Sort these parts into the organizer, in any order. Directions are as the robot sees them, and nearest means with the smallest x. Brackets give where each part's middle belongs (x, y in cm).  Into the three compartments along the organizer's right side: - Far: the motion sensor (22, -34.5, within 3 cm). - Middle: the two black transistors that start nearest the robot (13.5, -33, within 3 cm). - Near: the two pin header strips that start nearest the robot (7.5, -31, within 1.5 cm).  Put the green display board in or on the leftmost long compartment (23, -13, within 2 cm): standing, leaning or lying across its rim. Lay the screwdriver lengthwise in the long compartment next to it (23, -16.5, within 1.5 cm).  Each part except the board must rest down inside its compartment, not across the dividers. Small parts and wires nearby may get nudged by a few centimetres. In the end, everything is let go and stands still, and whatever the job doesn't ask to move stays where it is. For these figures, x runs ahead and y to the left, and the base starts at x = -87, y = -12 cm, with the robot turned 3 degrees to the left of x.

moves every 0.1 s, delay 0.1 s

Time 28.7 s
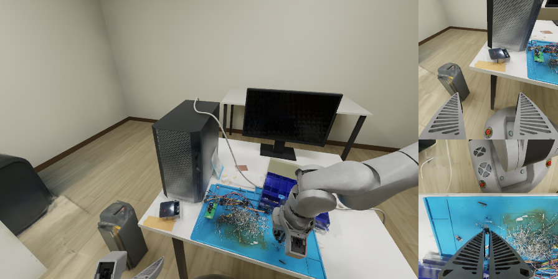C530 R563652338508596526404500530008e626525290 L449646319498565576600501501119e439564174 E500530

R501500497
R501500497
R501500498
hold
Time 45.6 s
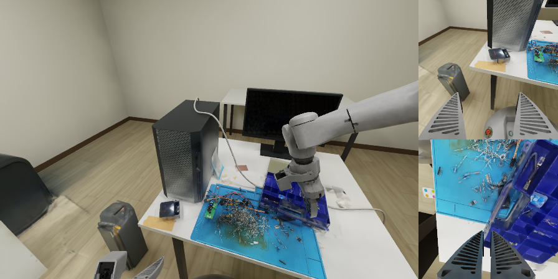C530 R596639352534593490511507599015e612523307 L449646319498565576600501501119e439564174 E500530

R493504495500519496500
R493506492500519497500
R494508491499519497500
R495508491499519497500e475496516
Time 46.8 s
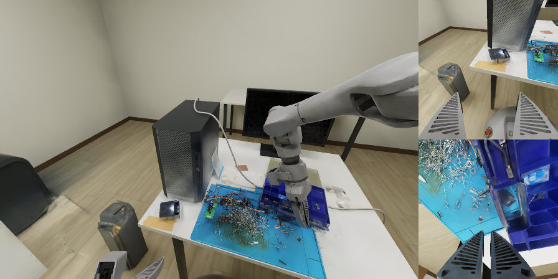C530 R587646345526590465574504567015e590527321 L449646319498565576600501501119e439564174 E500530

R499506496500509498500
R499504498500508498500
R500504498499507498500
R500504498500506498500
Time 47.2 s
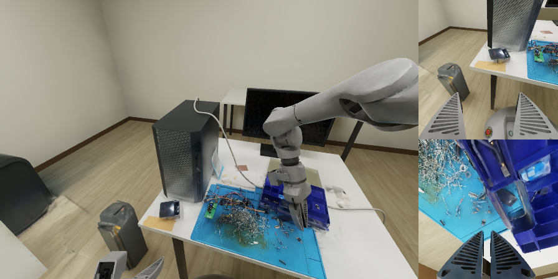C530 R587648345524590462582503558015e586529322 L449646319498565576600501501119e439564174 E500530

R498504496499507499500
R500503497499506498500
R498504497500506498500e491499503
R499504497500505499500
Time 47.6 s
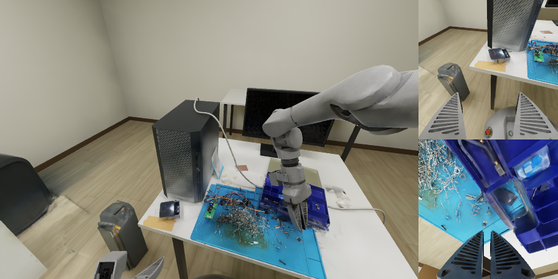C530 R586650343521589459587503550015e584531323 L449646319498565576600501501119e439564174 E500530

R499501504
R499502500500504499500
R499504498500506499500e491500502
R500504496499506498500e490499502
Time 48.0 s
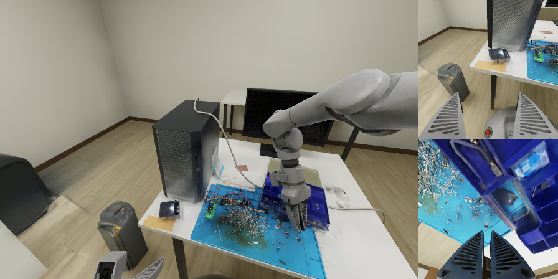C530 R586651341519588457591501542015e582531323 L449646319498565576600501501119e439564174 E500530

R495503503501505499500
R495505499500506499500
R501504496499506499500
R500502496499503499500
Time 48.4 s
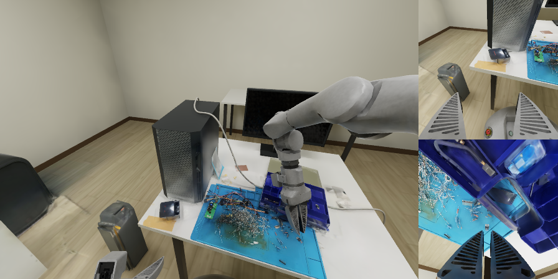C530 R584653343516589457593500536015e580532324 L449646319498565576600501501119e439564174 E500530

R500500497e497498501
R501500497
R498500501
hold
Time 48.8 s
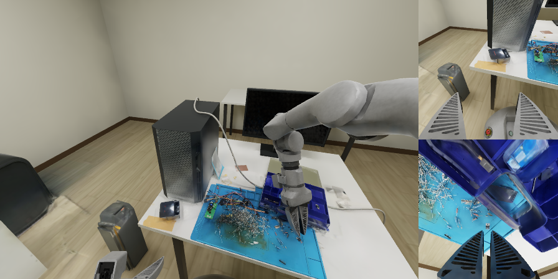C530 R584653342516588456594500535015e579533324 L449646319498565576600501501119e439564174 E500530

hold
hold
hold
hold
hold
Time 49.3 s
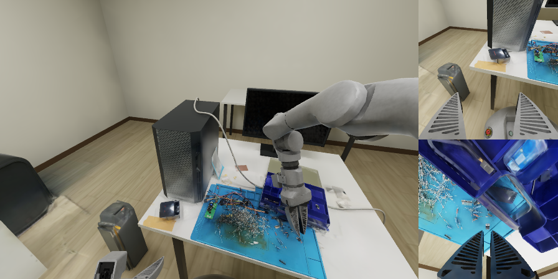C530 R584653342516588456594500535015e579533324 L449646319498565576600501501119e439564174 E500530

hold
R501505496
R501509494
R503507496
R503506496
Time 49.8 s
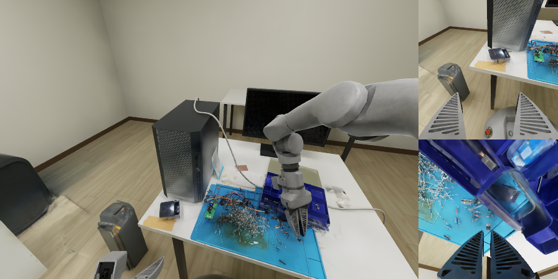C530 R584655341516588456594500535015e579534324 L449646319498565576600501501119e439564174 E500530

R503508496
R502507497
R501506499
R501505500
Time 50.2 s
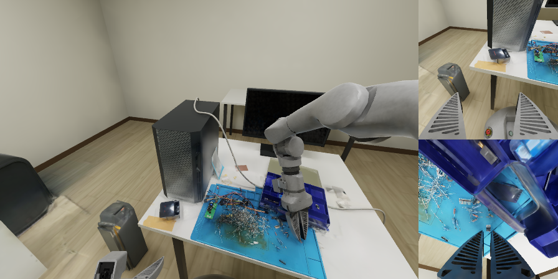C530 R585657339516588456594500535015e580535323 L449646319498565576600501501119e439564174 E500530

R501504501
R501503501
R501503501
R502502501
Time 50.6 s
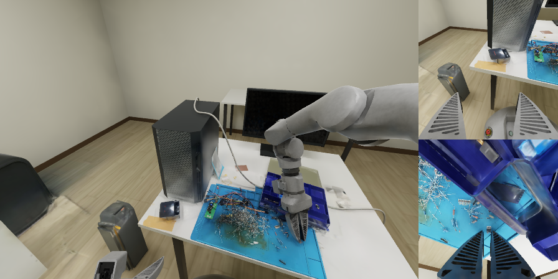C530 R585658339516588456594500534015e580536323 L449646319498565576600501501119e439564174 E500530

R502502501
R501502501
R501501501
R502501502500500500495
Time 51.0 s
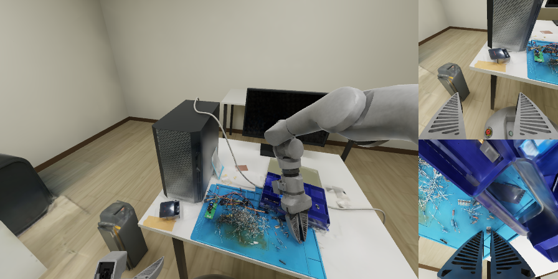C530 R585659339516588456594500534015e580536323 L449646319498565576600501501119e439564174 E500530

R502501502500500500495
R501500500500500500495
R500500499500500500495
R500500500500500500495
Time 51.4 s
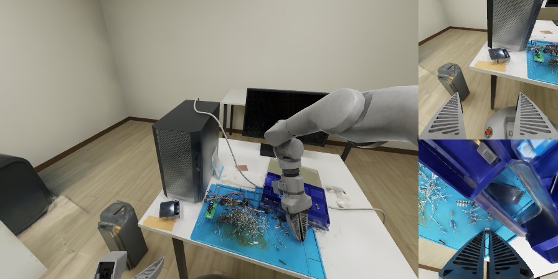C530 R585659339516588456594500535008e580537323 L449646319498565576600501501119e439564174 E500530

R500500501500500500495
R500500501500500500495
R500494499500500500508
R500488499
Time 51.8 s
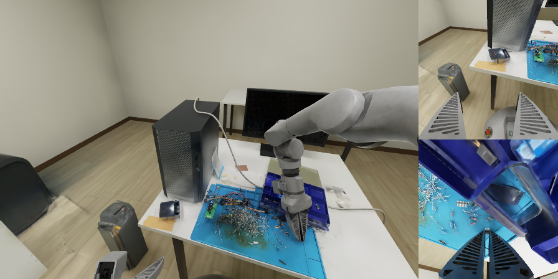C530 R585659339516588456594500535008e580536323 L449646319498565576600501501119e439564174 E500530

R500485501
R499484501
R499483500
R499489501
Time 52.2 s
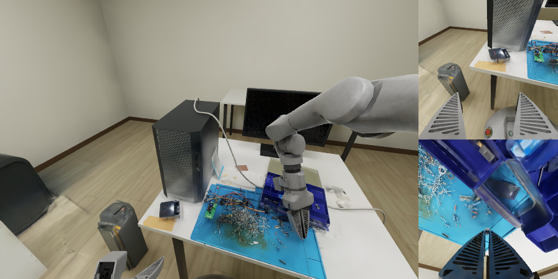C530 R585653339516588456594500535008e581531323 L449646319498564576600501501119e439564174 E500530

R499495501
R499498500e498495500
R499498500
R496499501
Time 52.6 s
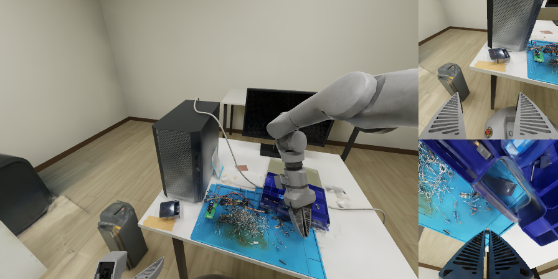C530 R586652339517588456594500534008e581529323 L449646319498565576600501501119e439564174 E500530

R497500501
hold
hold
hold
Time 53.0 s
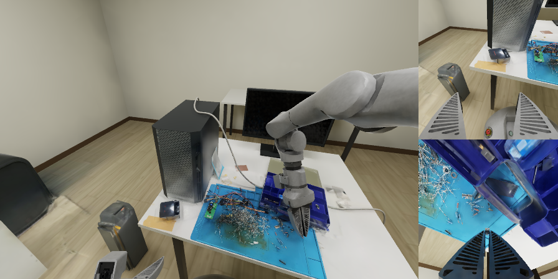C530 R585651339516588456594500534008e581529324 L449646319498565576600501501119e439564174 E500530

hold
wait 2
R504495503500498500500
R507491505500497501500
R507490506500496501500
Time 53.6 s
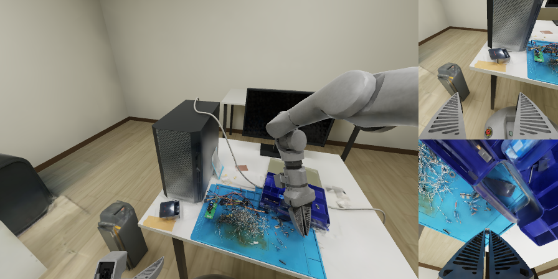C530 R587650340517588456593500536008e581528324 L449646319498564576600501501119e439564174 E500530

R504492505
R504492505501498501500
R507491506501497501500
R508490507500496501500
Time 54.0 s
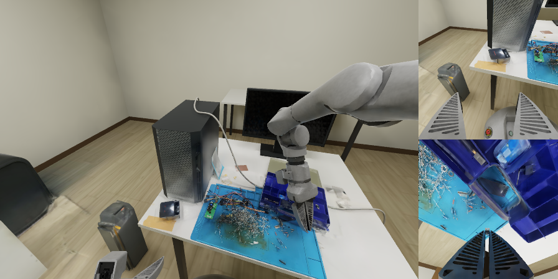C530 R589647342518589457592501540008e581525323 L449646319498564576600501501119e439564174 E500530

R508490506500496501500
R508490506500497500500
R509490507500497500500
R507492506
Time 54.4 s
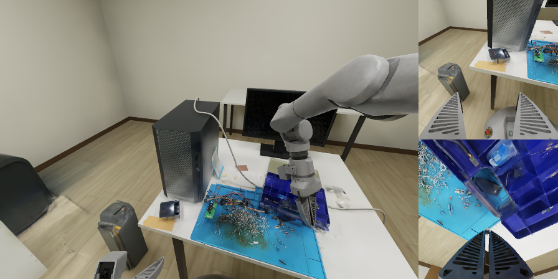C530 R593643345520589458589501545008e582522323 L449646319498565576600501501119e439564174 E500530

R507494506501496501500
R509495507501494501500
R511494508500495501500
R511494508500495501500
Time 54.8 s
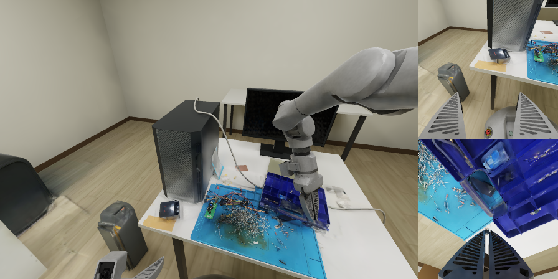C530 R597640348522589460586502551008e583519323 L449646319498564576600501501119e439564174 E500530

R510495509500494500500
R510495508500495500500
R510497508501495501500e509503497
R511499509501495501500e511505497
